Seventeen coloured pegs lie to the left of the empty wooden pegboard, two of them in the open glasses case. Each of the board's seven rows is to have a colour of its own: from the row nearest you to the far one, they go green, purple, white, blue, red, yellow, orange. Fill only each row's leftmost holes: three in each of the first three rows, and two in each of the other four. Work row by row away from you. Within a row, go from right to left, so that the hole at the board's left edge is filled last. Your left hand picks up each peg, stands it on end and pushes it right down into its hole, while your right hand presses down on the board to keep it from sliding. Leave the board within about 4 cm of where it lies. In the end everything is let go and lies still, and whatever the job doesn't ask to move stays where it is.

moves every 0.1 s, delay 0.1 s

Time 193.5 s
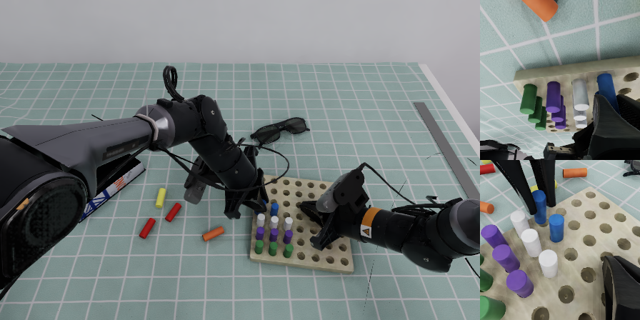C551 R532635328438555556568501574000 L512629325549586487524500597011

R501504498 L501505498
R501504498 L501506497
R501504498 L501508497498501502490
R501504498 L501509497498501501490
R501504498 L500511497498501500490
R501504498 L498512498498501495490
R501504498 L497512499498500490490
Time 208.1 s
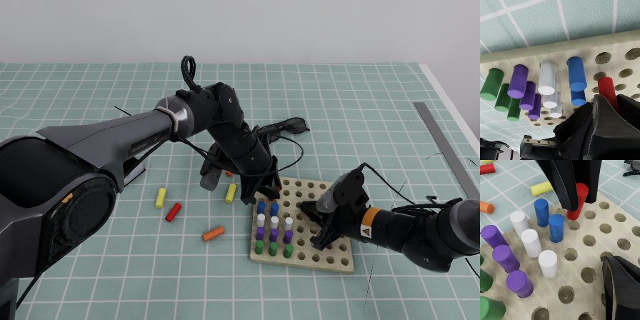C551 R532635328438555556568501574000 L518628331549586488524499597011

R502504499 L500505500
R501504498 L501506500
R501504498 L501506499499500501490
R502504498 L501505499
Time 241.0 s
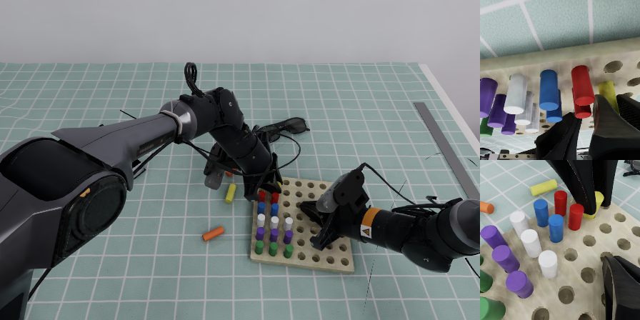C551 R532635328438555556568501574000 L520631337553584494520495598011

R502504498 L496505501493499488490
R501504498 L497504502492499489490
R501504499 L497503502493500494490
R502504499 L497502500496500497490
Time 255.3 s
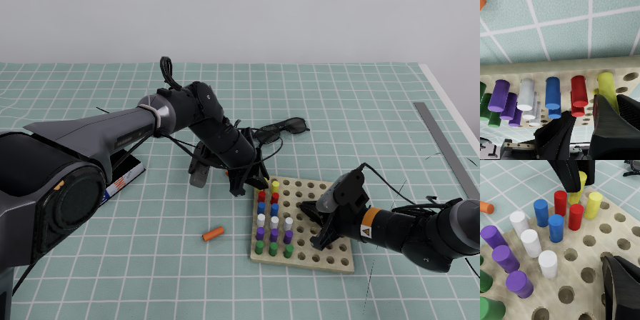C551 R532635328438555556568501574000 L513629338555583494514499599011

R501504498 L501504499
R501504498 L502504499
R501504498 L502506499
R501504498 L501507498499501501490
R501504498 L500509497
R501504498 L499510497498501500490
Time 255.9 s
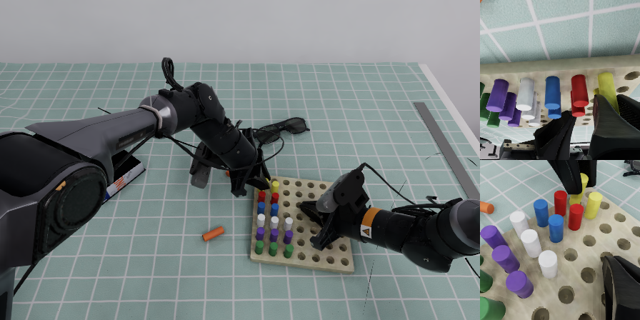C551 R532635328438555556568501574000 L514629338555583494514499599011

R501504498 L498511498497500494490
R501504498 L496511499497500489490
R501504498 L496508501496500487490
R501504498 L497504502496500487490
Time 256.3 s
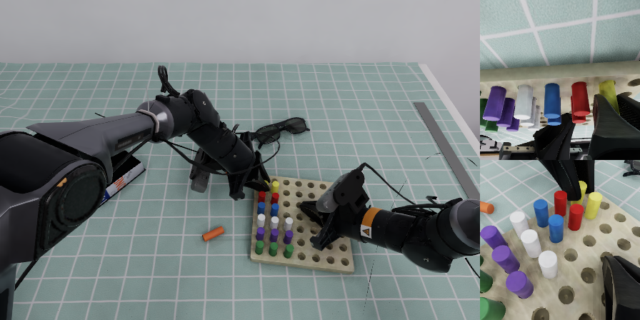C551 R532635328438555556568501574000 L514632338562578493513498599011

R502504498 L497502501497500492490
R501504498 L497502500497500496490
R502504499 L497502500
R502504499 L497502500
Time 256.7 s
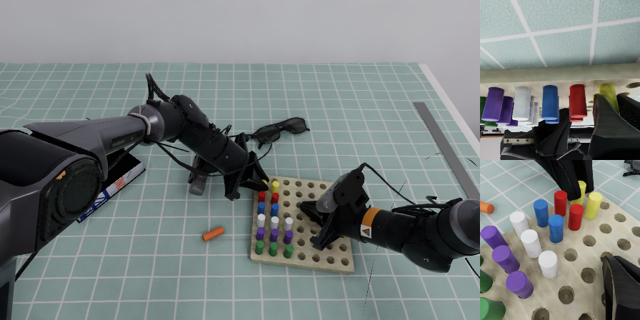C551 R532635328438555556568501574000 L513632339568573492513499599011

R502504498 L497502500
R501504499 L498502500
R501504499 L498502499
R501504498 L499502499
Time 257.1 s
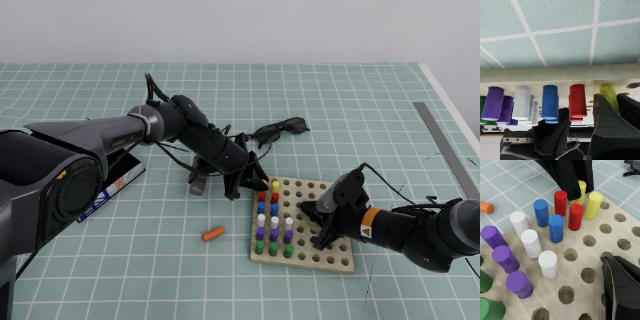C551 R532635328438555556568501574000 L513632339568573491513500599011

R502504498 L499502499
R502504498 L499502499500501501514
R501504498 L499502499500500501510
R501504499 L499501499500500501507
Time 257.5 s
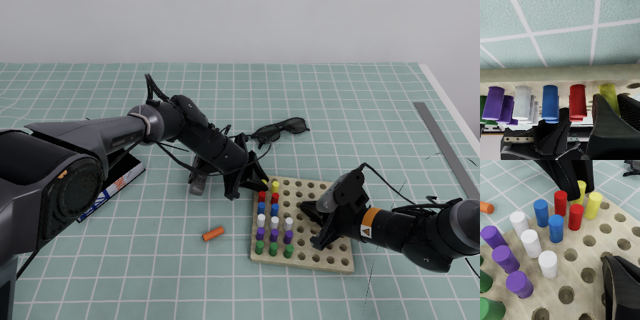C551 R532635328438555556568501574000 L513633338568573490513501599021

R502504499
R501504498 L499497501
R501504499 L500497501
R502504498 L493487502
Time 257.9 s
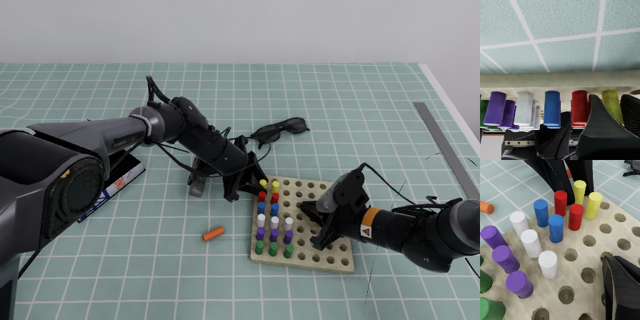C551 R532635328438555556568501574000 L513633338567573490513501599021

R501504498 L486477502
R501504499 L486478503508503503500
R502504499 L488484503515506506500
R501504498 L491492503519508509500
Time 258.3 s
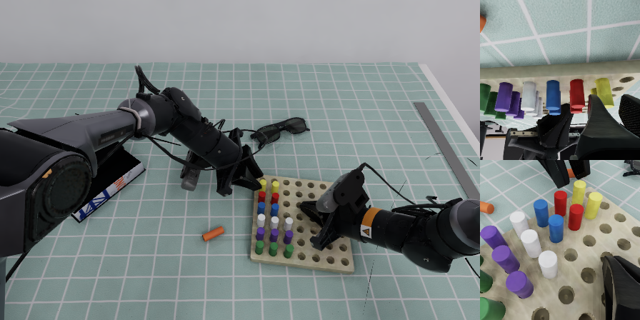C551 R532635328438555556568501574000 L509627339565575492516496599021

R501504498 L493495503522510510500
R502504499 L495496504523511510509
R501504498 L495496504523512510509
R501504498 L495497505522512510505
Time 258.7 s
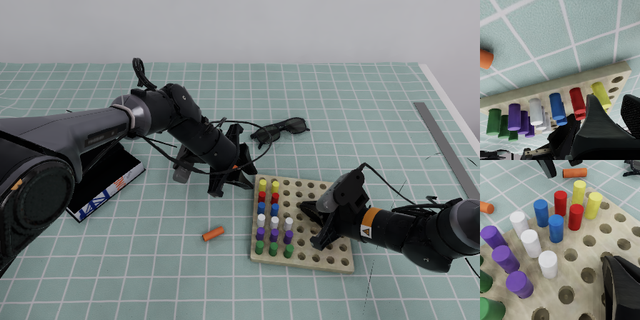C551 R532635328438555556568501574000 L506627339556583502529478593029

R502504499 L495497505522512510500
R502504498 L495497505522513510500
R501504498 L495496505522514510500
R501504498 L496496505522514510500
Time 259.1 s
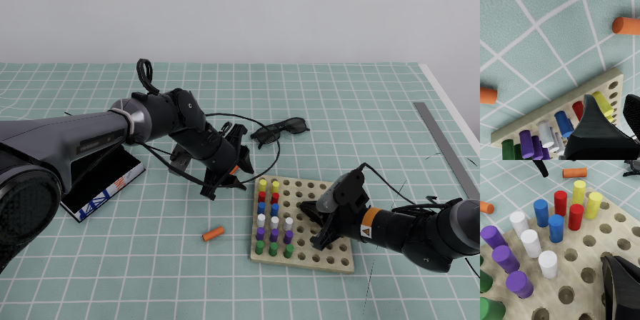C551 R532635328438555556568501574000 L503627339547588513545464582029

R502504499 L496496505522514510500
R501504498 L496496506522515510500
R501504498 L496495506521516510500
R502504499 L496495506521516510500
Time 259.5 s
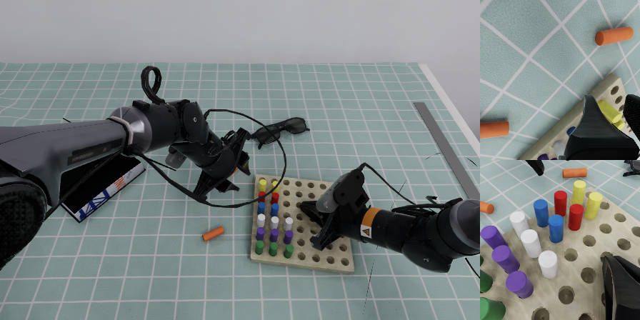C551 R532635328438555556568501574000 L501627340539589524562455565029

R501504498 L496495506521516510500
R501504498 L497495506521516510500
R501504499 L497495507520517510500
R502504498 L497495506520517509500
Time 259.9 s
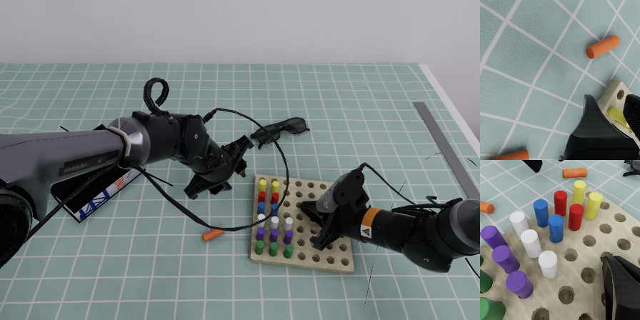C551 R532635328438555556568501574000 L498628340533588534577454544029

R501504498 L497494506520518509500
R501504499 L498494506520518509500
R502504499 L499494506520519510500
R501504498 L499494507520519510500
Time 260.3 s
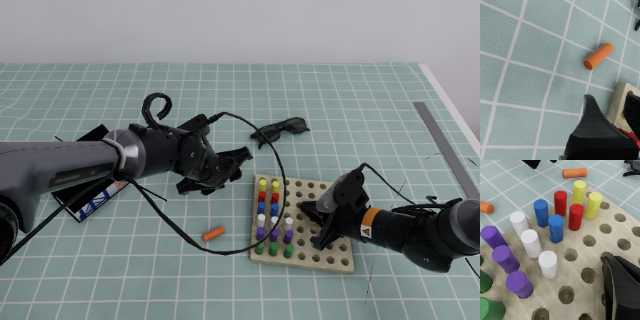C551 R532635328438555556568501574000 L495629341531585543588457520029

R502504499 L499494506519519509500
R501504499 L499494506519519509500
R501504498 L499494506519519509500
R501504498 L499494506519519509500
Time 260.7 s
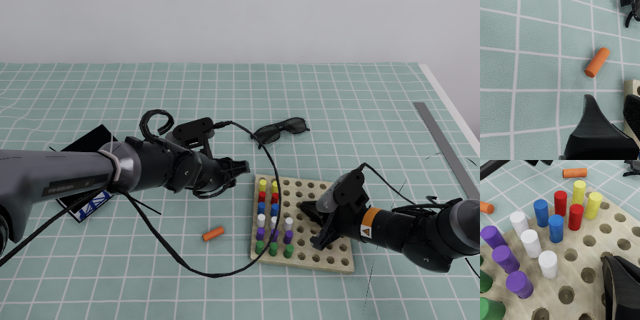C551 R532635328438555556568501574000 L493629342531580551594467495029

R502504499 L499493507518520509500
R501504498 L499494507518520508500
R501504498 L498494507518520508500
R502504499 L498495507518520507500
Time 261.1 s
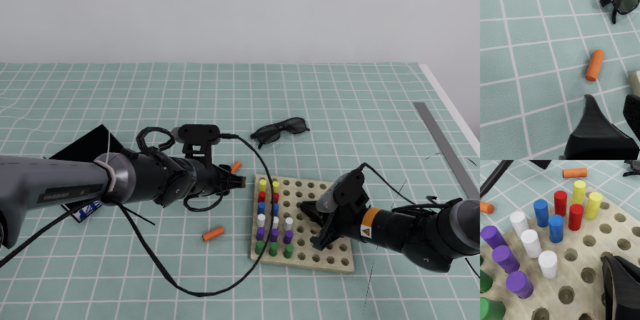C551 R532635328438555556568501574000 L492630342534575556593481470029

R501504498 L498495507517520507500
R501504499 L500497508517520507500
R502504499 L501499507517521507500
R501504498 L503500505512515504500
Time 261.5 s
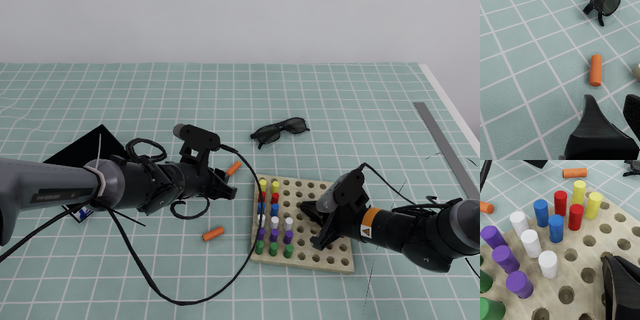C551 R532635328438555556568501574000 L490630344540569561586496448029

R502504498 L503500503507508502500
R502504499 L504499502503503500500
R501504499 L503499502
R501504498 L503499502
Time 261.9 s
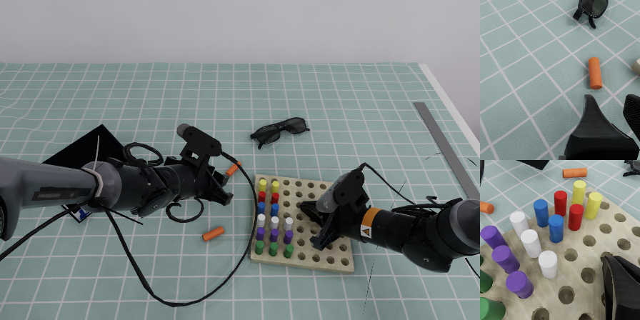C551 R532635328438555556568501574000 L490630344542568561581502442029

R502504498 L502499502
R502504499 L502498502
R501504499 L502498502
R501504499
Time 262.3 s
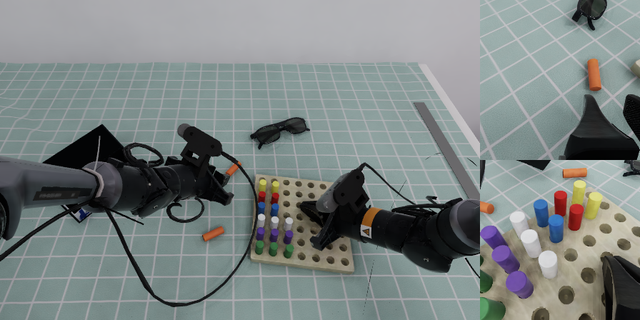C551 R532635328438555556568501574000 L491630344543567561581501442029

R502504499
R502504499
R501504499
R501504499 L507504510501501499500
R502504498 L514509519
R501504498 L517513523501502499500
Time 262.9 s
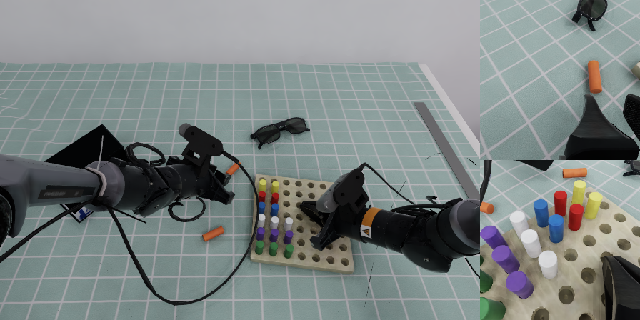C551 R532635328438555556568501574000 L493632347543566561581501442029

R501504499 L516516522
R502504499 L512516516500502500500
R501504498 L509515510
R501504498 L506508505
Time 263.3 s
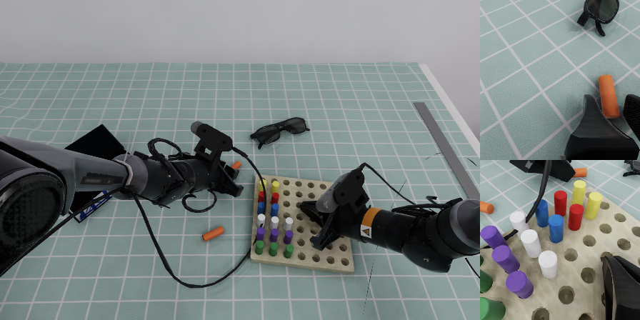C551 R532635328438555556568501574000 L496638353544566561581500441029

R502504499 L504502502
R501504499
R501504498 L502500499
R502504498 L501500499499501501470
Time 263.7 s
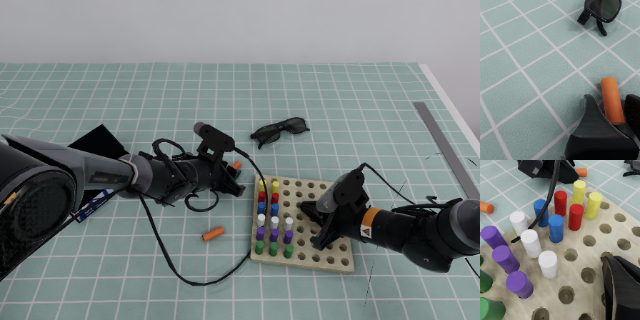C551 R532635328438555556568501574000 L497638354544566561581500441029

R502504499 L501500499499501501470
R501504498 L501500499499501501484
R501504499 L500500500500500501489
R502504499 L500500500500500501489
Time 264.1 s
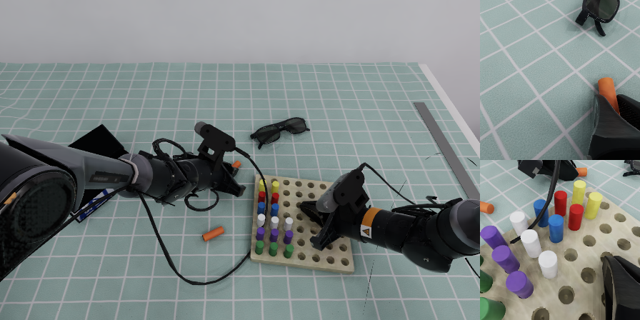C551 R532635328438555556568501574000 L497638354545566560580500440011

R501504498 L500500500500500501489
R502504498 L499493498498497499490
R502504499 L499485496497494497490
R501504499 L500483496493488494490
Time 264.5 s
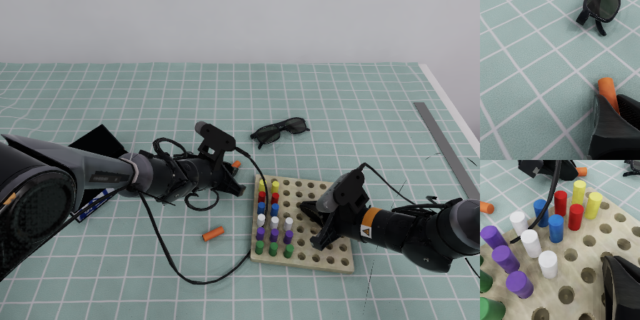C551 R532635328438555556568501574000 L497637354543567560581500442011

R501504499 L503482496490483492490
R502504498 L505485497487480490490
R502504498 L507485498486479489490
R501504499 L508484498486479488490
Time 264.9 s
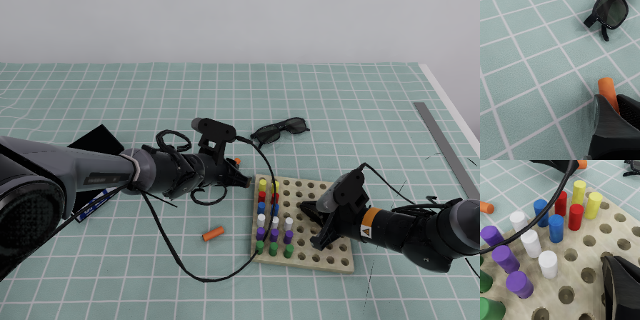C551 R532635328438555556568501574000 L498634352537571559590487459011

R501504499 L508485498486479487490
R502504498 L509486498486479487490
R502504498 L509486498486480487490
R501504499 L509486498486480487490
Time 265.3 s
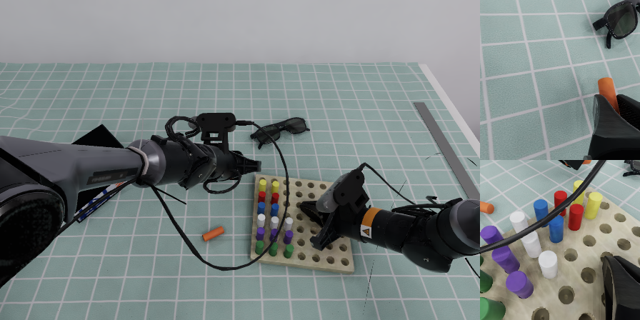C551 R532635328438555556568501574000 L500631352533576556594471484011

R502504499 L509487498486481487490
R502504498 L510487498485481487490
R501504499 L510488497485481487490
R501504499 L510490497484481487490
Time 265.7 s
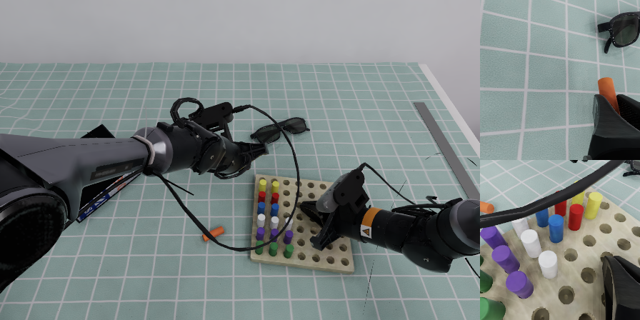C551 R532635328438555556568501574000 L503627352532580551591459509011

R501504499 L510493496484481488490
R501504498 L510495496483482488490
R502504498 L510495496483482488490
R501504499 L510495495482483488490
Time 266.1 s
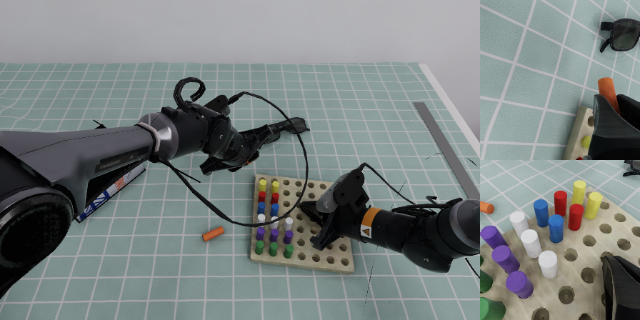C551 R532635328438555556568501574000 L506624351533584543580451534011

R501504498 L510495496482483488490
R502504499 L509496496482483488490
R501504499 L508496497481482488490
R501504499 L507496498481483489490
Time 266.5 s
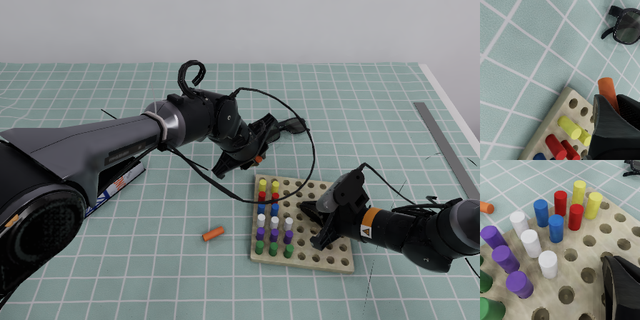C551 R532635328438555556568501574000 L511623349537587534566450556011

R502504499 L506496499480483489490
R502504498 L506497498480484489490
R502504499 L506497498480484489490
R501504499 L507497497479484489490
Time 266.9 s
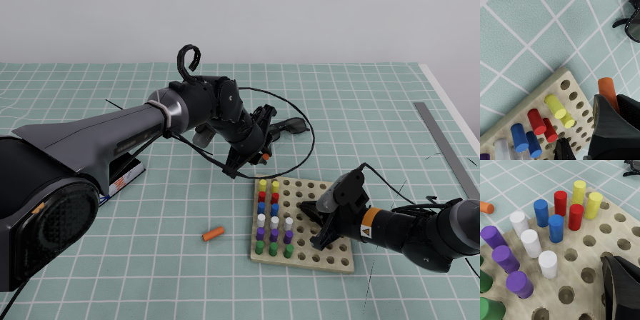C551 R532635328438555556568501574000 L514621349542588522549457576011

R501504498 L507497497479485490490
R502504499 L507498497478486490490
R502504498 L507499497477486490490
R501504499 L506501496477487491490
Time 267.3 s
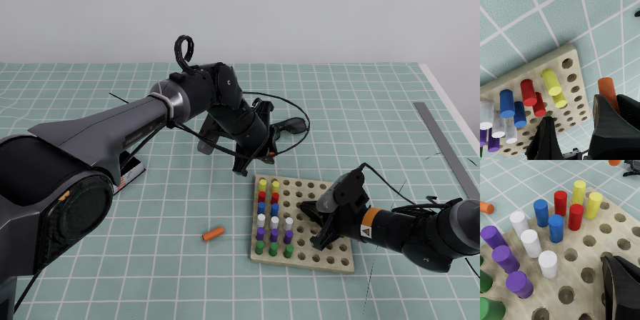C551 R532635328438555556568501574000 L517621348549587510532472590011

R501504499 L505503495476488491490
R502504498 L503502496483492494490
R502504499 L500501497490495496490
R501504499 L499500499496497498490
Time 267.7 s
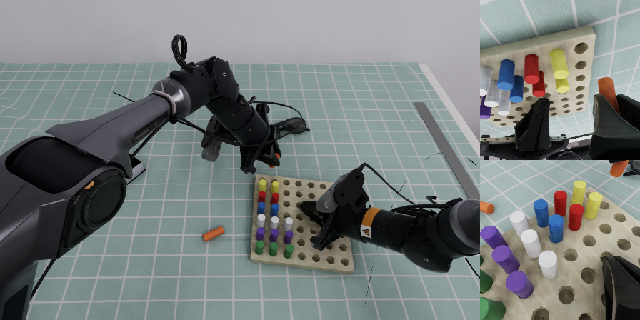C551 R532635328438555556568501574000 L519622347554584499521487597011

R502504499 L499500500
R502504498 L500504498
R501504499 L501507497
R501504499 L501509496
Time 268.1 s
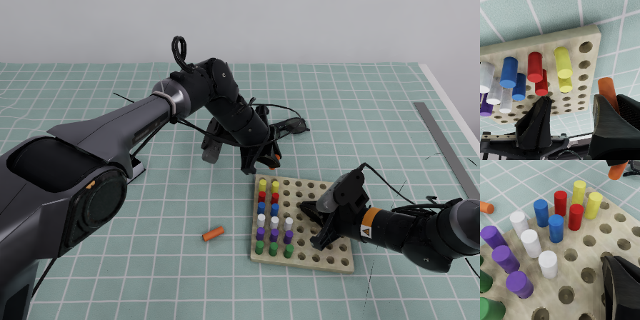C551 R532635328438555556568501574000 L519623346554584498520489597011

R502504498 L501505499
R502504498 L502505498
R501504499 L503505497
R502504499 L503507496
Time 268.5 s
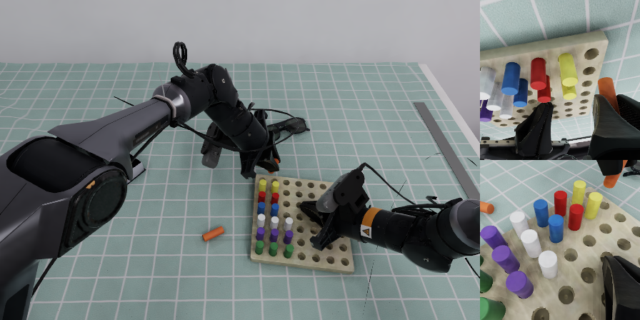C551 R532635328438555556568501574000 L518625346554584498519490598011

R502504499 L504506496
R502504498 L503503497
R501504498 L503500498
R501504499 L502499498
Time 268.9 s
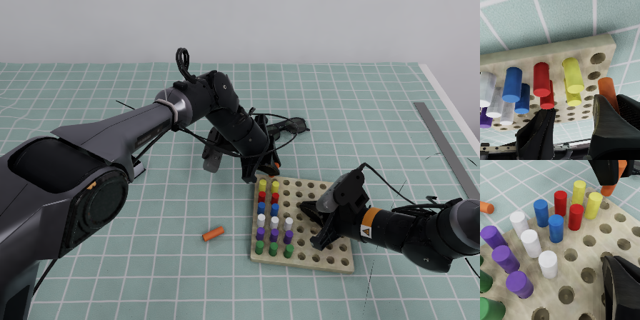C551 R532635328438555556568501574000 L519627345554584498519490598011

R502504499 L502499498
R501504498 L502499499
R501504498 L502498499
R501504498 L501498500
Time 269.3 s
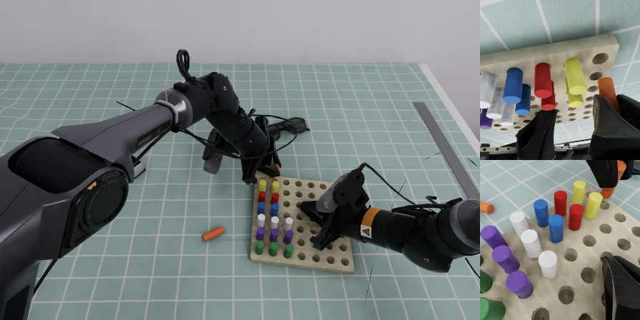C551 R532635328438555556568501574000 L519627345555584498519490598011

R501504498
R501504498
R501504498
R501504498
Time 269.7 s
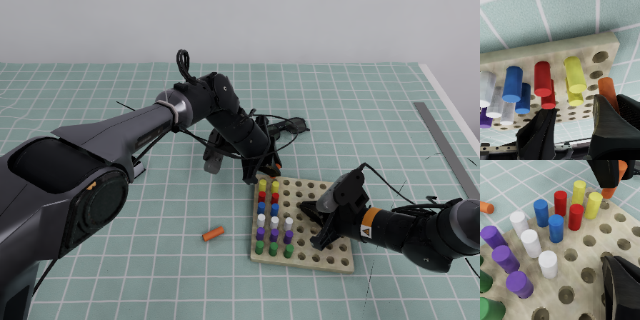C551 R532635328438555556568501574000 L519627345555583498519490598011

R501504498
R501504498
R501504498
R501504499 L500502498499501501490
R501504498 L499504497498501501490
R501504498 L500506497
R501504499 L500507498
R501504498 L500508498
R501504498 L500510498
R502504498 L501511497
R501504498 L501512496497501502490
R501504498 L501512496497501502490
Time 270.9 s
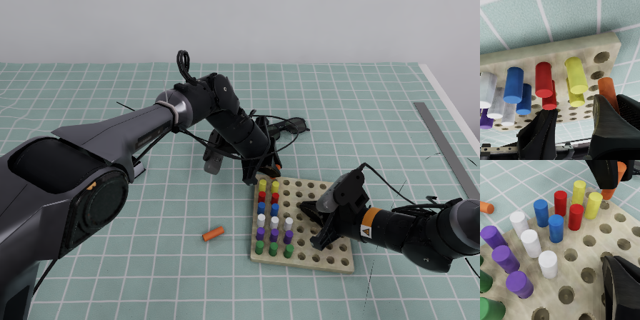C551 R532635328438555556568501574000 L520628344555584498520490598011

R502504499 L501511497497500501490
R501504498 L500509498498501501490
R501504499 L500508497
R502504499 L500509496497501502490
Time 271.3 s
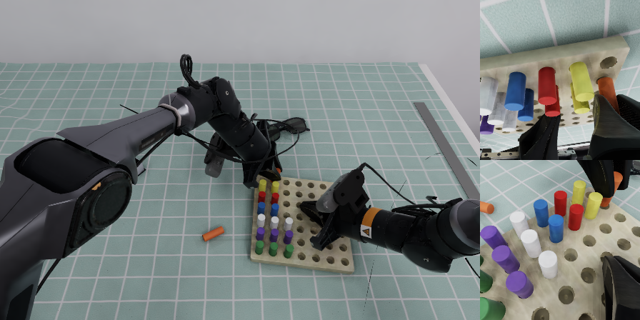C551 R532635328438555556568501574000 L520630344554584496520491598011

R501504498 L499509496497501502490
R502504498 L499510496496501501490
R502504498 L499511497496501500490
R501504499 L499511498495500496490
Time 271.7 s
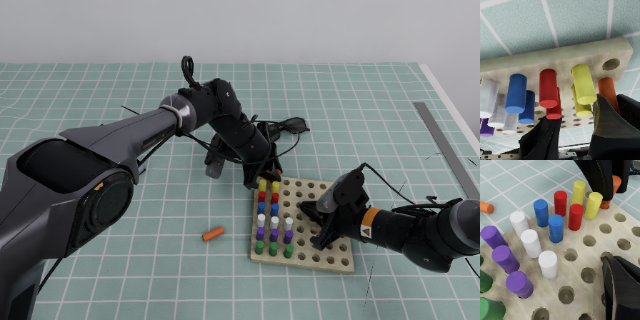C551 R532635328438555556568501574000 L520631343554584495520492598011

R501504498 L498510500494498492490
R502504498 L497508502492499492490
R501504498 L498508503490499493490
R501504499 L497507502492500496490
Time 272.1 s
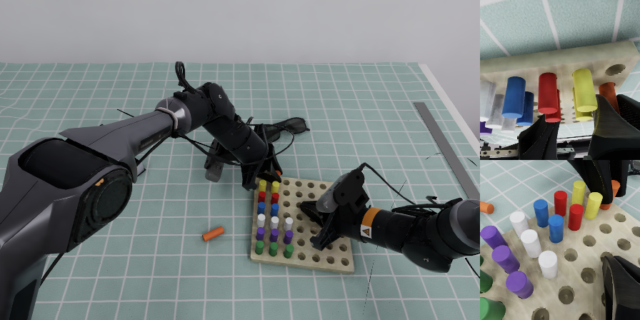C551 R532635328438555556568501574000 L520632344561579491518496598011

R502504499 L498504501494500498490
R501504498 L498502500497500499490
R501504498 L497503500
R502504498 L497503500
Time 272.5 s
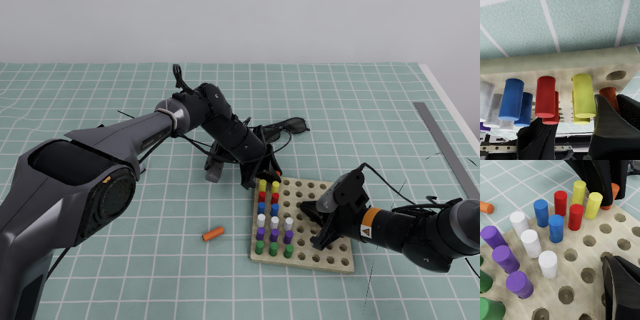C551 R532635328438555556568501574000 L520633344563577489518499598011

R501504498 L497503500
R501504498 L498503499
R501504499 L498503500
R501504498 L499502500
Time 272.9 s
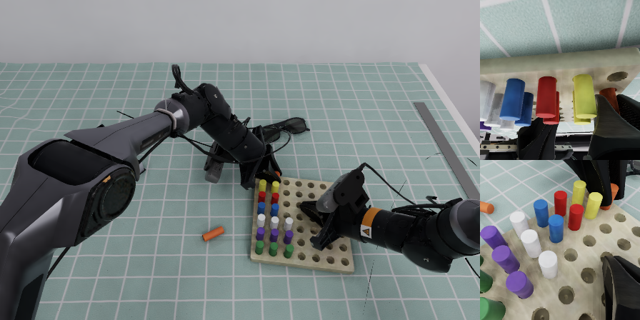C551 R532635328438555556568501574000 L520633344563577488518500598011

R501504498 L499502500
R502504499 L499502500500500500514
R501504498 L499502500500500500510
R501504498 L499502500500500500507
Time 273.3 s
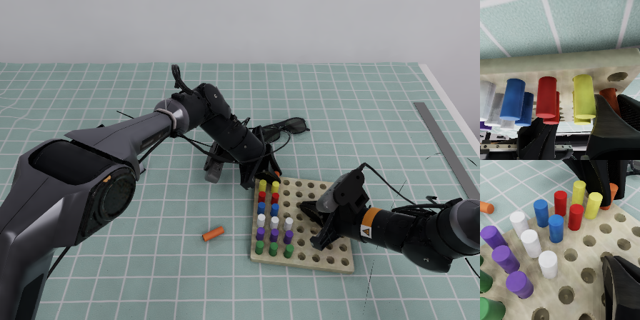C551 R532635328438555556568501574000 L520633344563577488518501598021

R501504499
R501504498
R501504498
R501504498 L494489501
R501504498 L487478503
R501504498 L485476501508503504500
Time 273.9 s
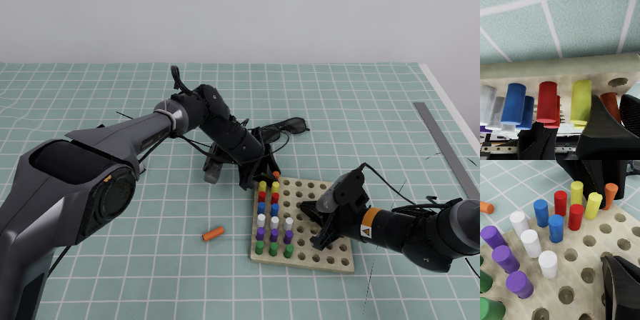C551 R532635328438555556568501574000 L519632344563576487518501598021

R501504498 L485478500515505507500
R501504498 L485485497520508510500
R501504498 L488490496523510511500
R501504498 L489493494523511512509
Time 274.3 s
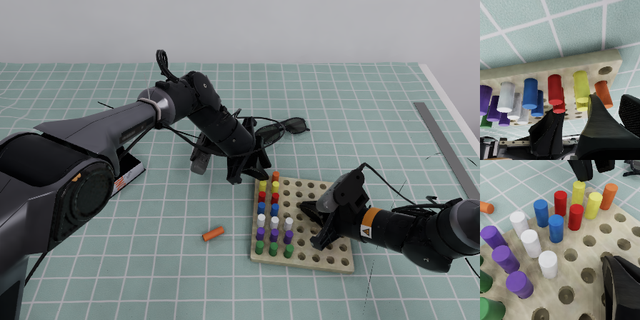C551 R532635328438555556568501574000 L513627343556583495525488596021

R502504498 L489494493523512512509
R501504498 L489494493523513511505
R501504498 L489494493522514511500
R502504499 L489494494522515511500
